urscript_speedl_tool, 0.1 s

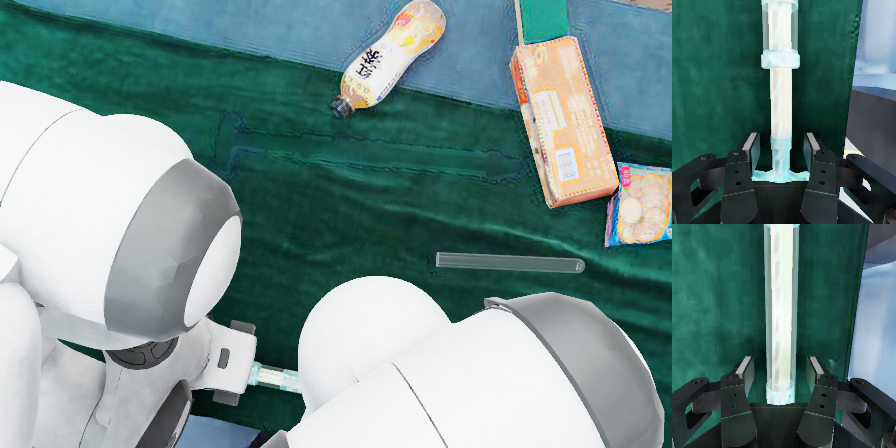R 24 1079 47, 0 100 0, -21 0 -98, 48. L -177 1080 87, 0 100 0, -21 0 -98, 40. Camera 1105, 0 97 24, 100 0 0

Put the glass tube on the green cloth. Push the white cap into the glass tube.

speedl(in_tool([-0.005, 0.002, -0.003, 0.00, 0.00, 0.00]), a=5) # right
rq_move(111) # right
speedl(in_tool([-0.010, 0.000, -0.001, 0.00, 0.00, 0.00]), a=5) # left
rq_move(135) # left
